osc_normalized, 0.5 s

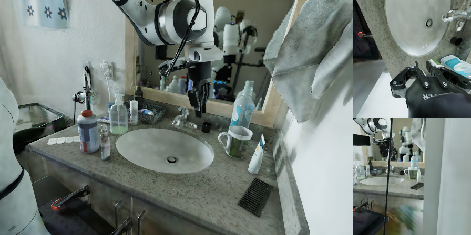R 496 -160 197, 9 -15 -98, 100 5 8, 33. Camera -48 -370 409, 81 45 -39, 52 -85 10

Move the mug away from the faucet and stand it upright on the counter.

[0.401, -0.509, -0.217, 0.106, 0.008, -0.111, 0.23]
